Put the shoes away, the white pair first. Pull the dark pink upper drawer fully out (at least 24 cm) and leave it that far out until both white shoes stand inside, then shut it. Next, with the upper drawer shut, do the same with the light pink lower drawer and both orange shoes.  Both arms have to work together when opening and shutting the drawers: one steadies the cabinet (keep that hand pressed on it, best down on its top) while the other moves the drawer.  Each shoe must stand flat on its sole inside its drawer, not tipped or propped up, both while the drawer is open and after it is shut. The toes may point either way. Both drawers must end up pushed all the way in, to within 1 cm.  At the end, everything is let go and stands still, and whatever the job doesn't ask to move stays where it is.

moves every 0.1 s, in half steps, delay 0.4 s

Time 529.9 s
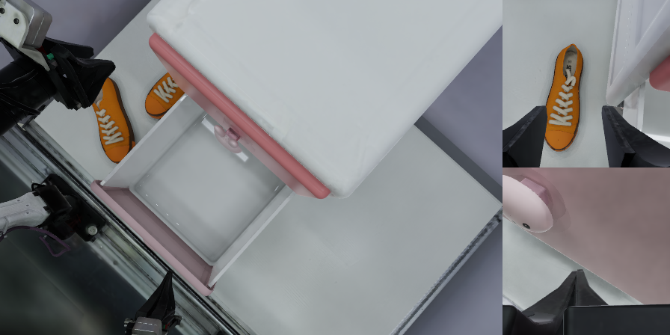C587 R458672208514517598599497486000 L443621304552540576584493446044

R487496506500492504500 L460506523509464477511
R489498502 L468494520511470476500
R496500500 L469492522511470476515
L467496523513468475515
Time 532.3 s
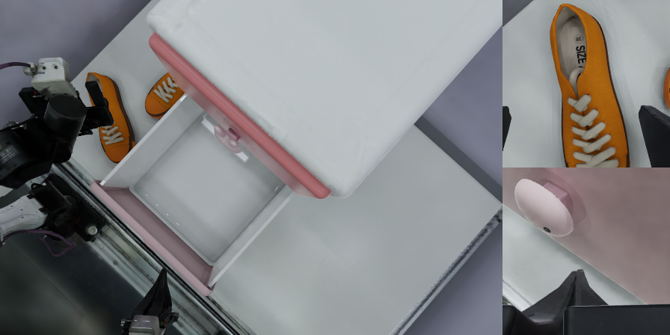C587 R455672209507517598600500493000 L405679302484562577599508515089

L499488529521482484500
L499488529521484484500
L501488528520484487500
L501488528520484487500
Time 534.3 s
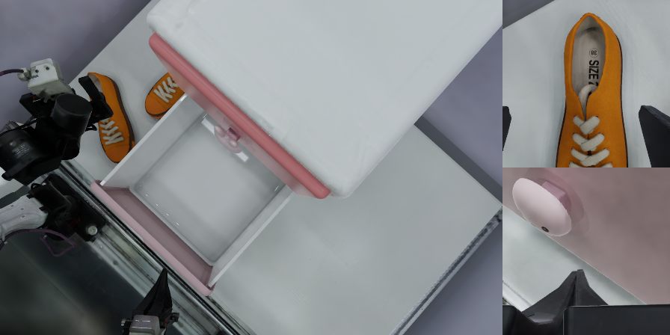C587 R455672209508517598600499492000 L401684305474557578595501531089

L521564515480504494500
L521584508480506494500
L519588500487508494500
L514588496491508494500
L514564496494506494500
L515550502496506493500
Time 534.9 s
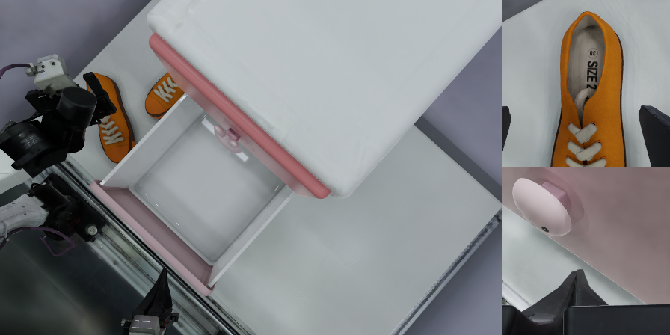C587 R455672209508517598600499492000 L402689307473561574594502533089

L517542504498506494500
L512548500497506495500
L508548495493506497500
L510540496495506496500
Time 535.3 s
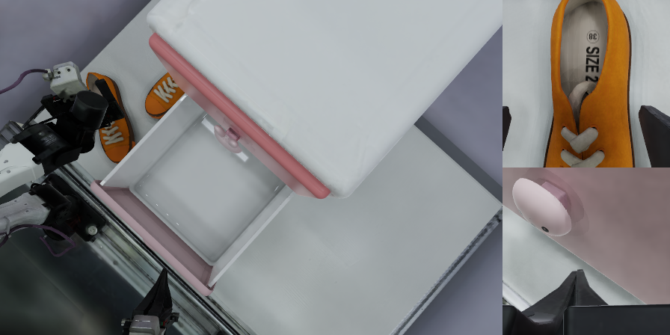C587 R455672209508517598600499492000 L402700306474564572595503532089

L510536496496506498500
L506536494494506499500
L505536492493506500500
L505536492493506500500
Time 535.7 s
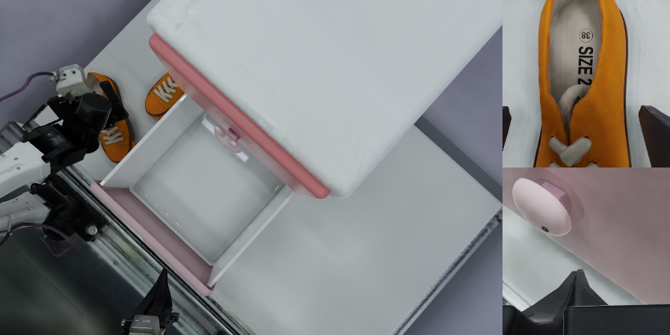C587 R455672209508517598600499492000 L403704307475564573595501532089

L505530492493506500500
L504526491493506500500
L504520491493506500500
L504520491493506500500
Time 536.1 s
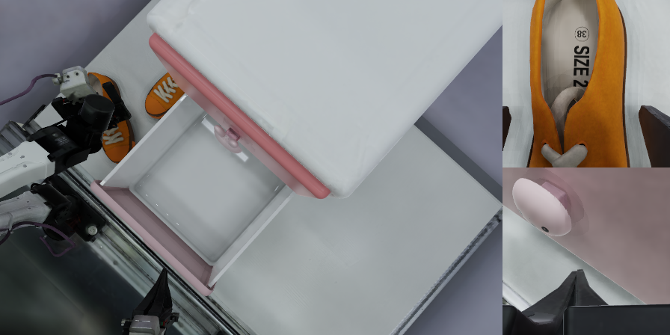C587 R455672209508517598600499492000 L403707307475563573595500532089

L502520489491506501500
L501520487491506501500
L500518488491504501500
L500512493496504500500
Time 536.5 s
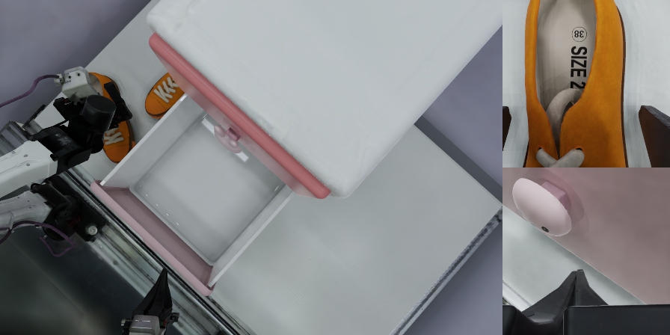C587 R455672209508517598600499492000 L404708308476563574595500532089

L501506497
hold
hold
hold
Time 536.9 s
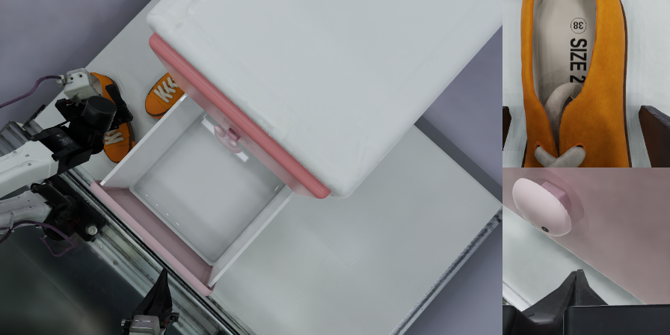C587 R455672209508517598600499492000 L404710307477565572595500530089

hold
L498498501500498500460
L498498501500498500460
L498498501500498500460
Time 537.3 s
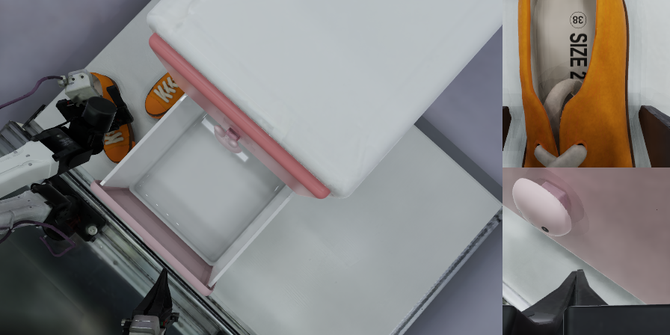C587 R455672209508517598600499492000 L404711306478566572596501529089

L497498499499498503460
L497498499499498503460
L497498499499498503460
L505464508504500500490
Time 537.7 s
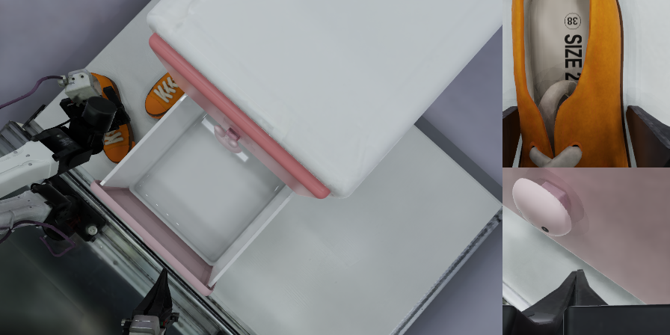C587 R455672209508517598600499492000 L404711306478566572596500529072

L513430520508500497490
L526390519511508495490
L541354524516516492490
L552342512517530494490
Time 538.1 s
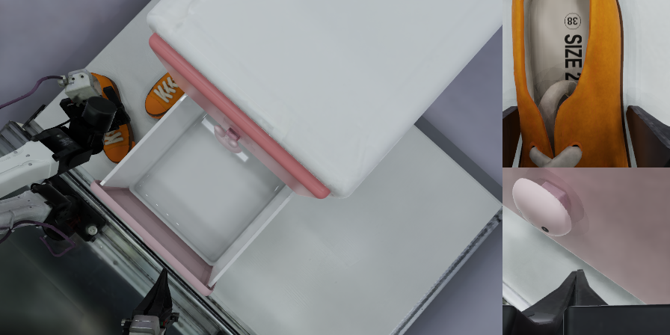C587 R455672209508517598600499492000 L404711306478566572596500529072

L558352494512542500490
L556376476503550505490
L551392468500554507490
L549396466500554507490
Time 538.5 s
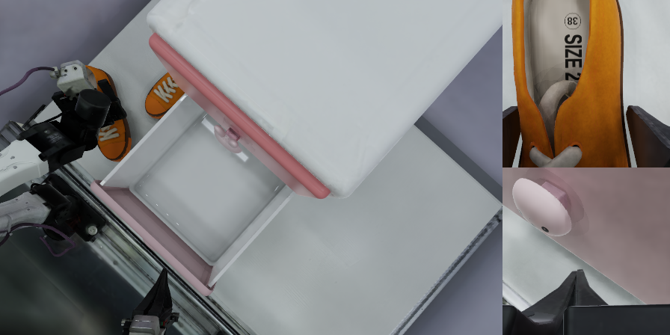C587 R455672209508517598600499492000 L406699308480565574596499527073

L551394465502556506490
L551396465500556504490
L548402464499556506490
L546406461499556506490
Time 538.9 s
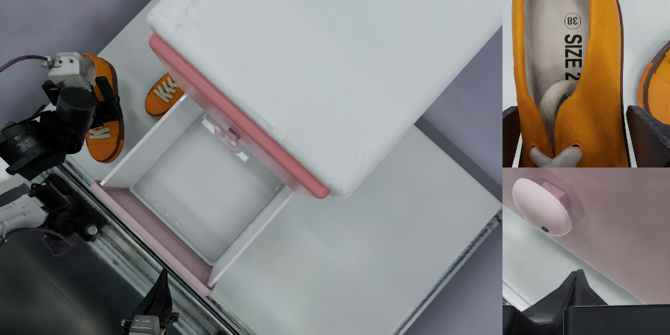C587 R455672209508517598600499492000 L413682306494564577600502506073

L546408456499558506490
L536428467500544500490
L526448481502530496490
L516468492506518494490
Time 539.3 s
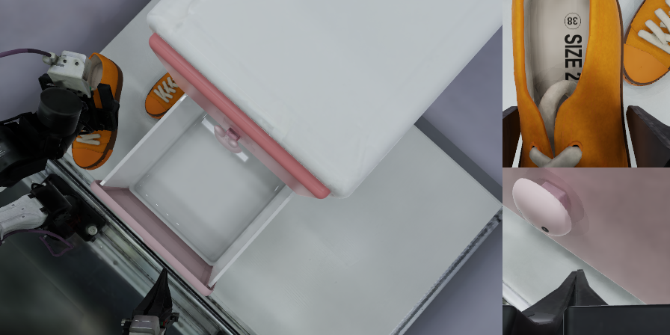C587 R455672209508517598600499492000 L419671301509567574598507482073

L517470496506512491490
L517466501510510489490
L518464503509508487490
L517464504510506486490
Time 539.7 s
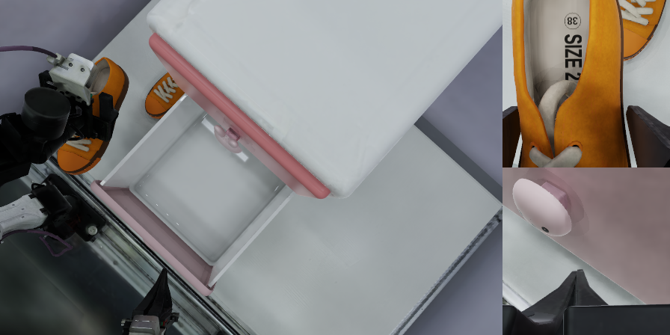C587 R455672209508517598600499492000 L422665296518570569593510465073

L516468506510504489490
L514476507508502490490
L512486507506500494490
L508494505
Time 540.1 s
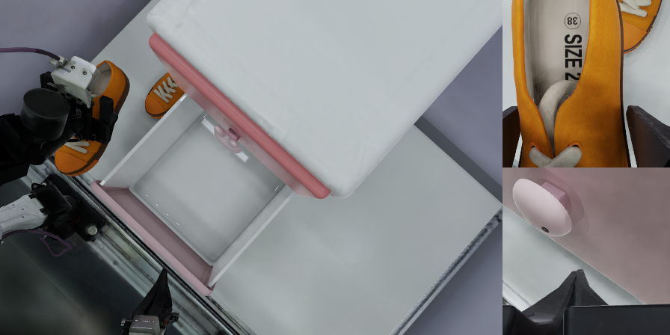C587 R455672209508517598600499492000 L422664296521571568592510461073

L504498502
hold
hold
hold
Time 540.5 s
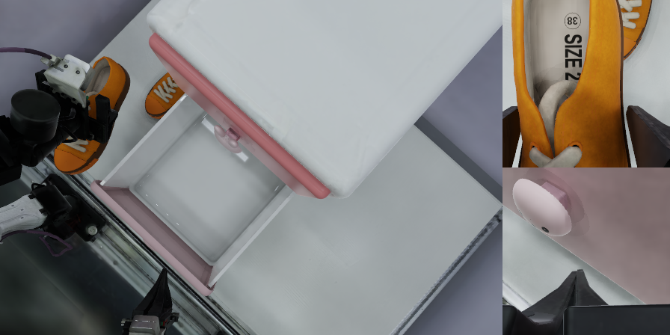C587 R455672209508517598600499492000 L424661296525567570591508460073

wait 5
L514476489499516503490
L528450477499532503490
L542430461499546506490
L547430451498556508490
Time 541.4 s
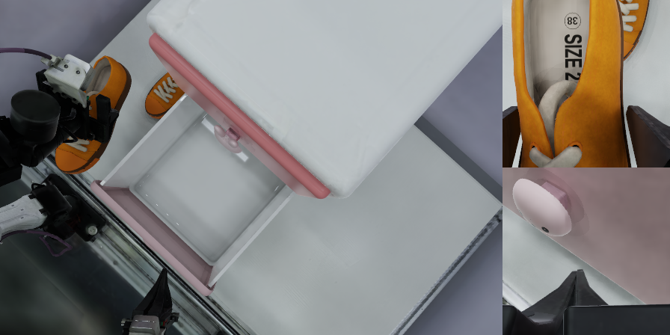C587 R455672209508517598600499492000 L424661296525567570591508460073

L545446440494560513490
L543460437492562517490
L544468431492564517490
L549472428494564516490
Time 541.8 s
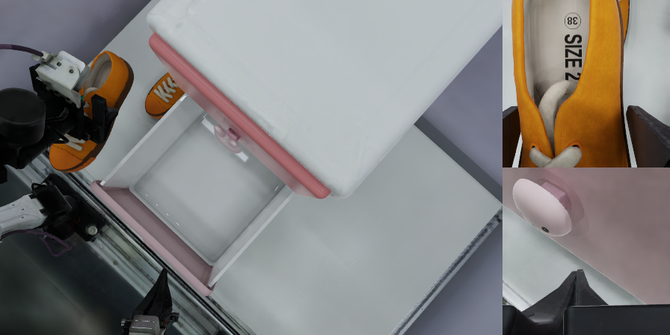C587 R455672209508517598600499492000 L429650295535563570587507451073

L555480422494564516490
L558486420494564513490
L541500438494548513490
L540506436493546512490
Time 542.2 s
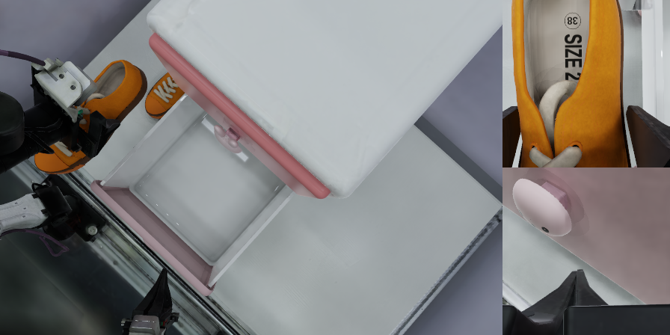C587 R455672209508517598600499492000 L437639288550563559571509430073

L545506433495546510490
L543504437494542509490
L552506433494544506490
L554510432495544508490
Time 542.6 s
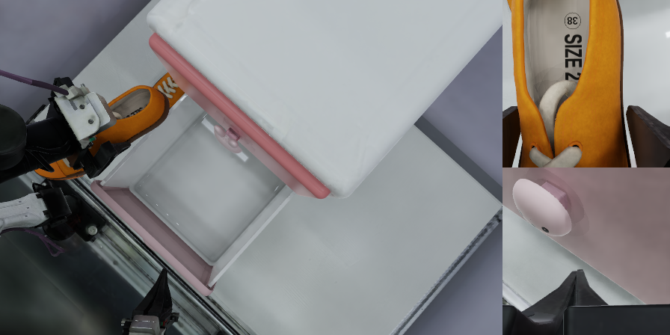C587 R455672209508517598600499492000 L446634279561565545551511415073

L554512432495542508490
L564514433496544505490
L567518438495542503490
L576516437496542500490
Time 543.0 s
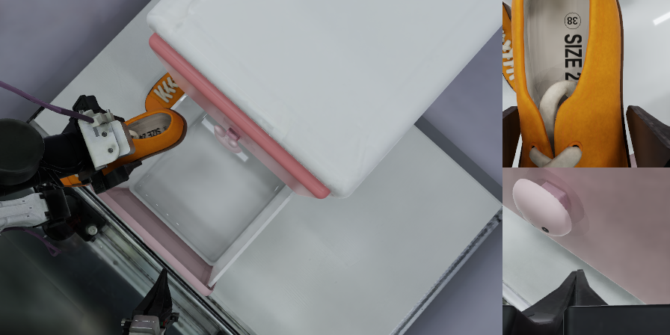C587 R455672209508517598600499492000 L453633271567566534535512407073

L560508452496534498490
L563516457497532495490
L562524460497534495490
L574536453497538495490
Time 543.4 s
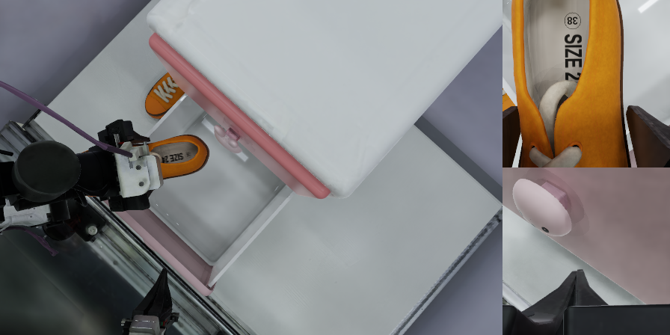C587 R455672209508517598600499492000 L462635262569569521518511402073

L561538458496532498490
L550562463496532500490
L536578467496530500490
L536594467494532502490
